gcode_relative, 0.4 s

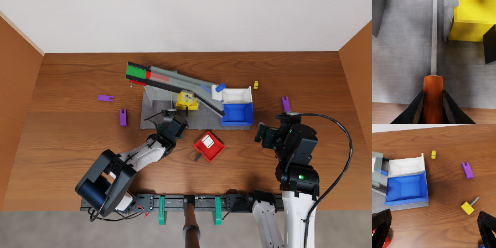R 259 -295 237, 75 -13 -65, -18 -98 0, 96. L 336 85 46, 65 2 -76, 2 -100 -1, 20. Camera 49 9 891, 32 1 -95, 0 -100 -1

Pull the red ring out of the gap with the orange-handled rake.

T2 G91 G1 X21.7 Y-0.4 Z-0.3 A0.0 B0.3 C0.1 S16.6
